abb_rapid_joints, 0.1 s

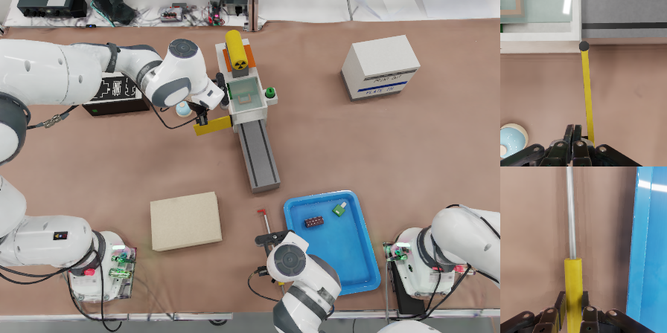R joints -11 -48 112 -137 70 133 39, -58 -61 31, -4 0 -100, 20 -98 0, 18. L joints 2 18 -41 -125 18 137 27, 437 189 135, -1 1 -100, -98 -21 0, 0. Camera -86 18 1053, 35 1 -94, -1 -100 -1
T_ROB_R: MoveAbsJ [-10.7,-47.7,112.4,-136.5,70.0,133.0,38.9], vmax, fine, tool0;
T_ROB_R: g_MoveTo 17.8;
T_ROB_L: MoveAbsJ [1.8,17.5,-41.0,-124.7,18.5,137.0,26.8], vmax, fine, tool0;
T_ROB_L: g_MoveTo 0.3;

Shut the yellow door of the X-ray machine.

T_ROB_R: MoveAbsJ [-12.9,-50.4,115.1,-135.2,71.7,134.7,37.3], vmax, fine, tool0;
T_ROB_R: g_MoveTo 0.0;
T_ROB_L: MoveAbsJ [0.3,16.5,-41.9,-127.5,18.5,139.7,23.7], vmax, fine, tool0;
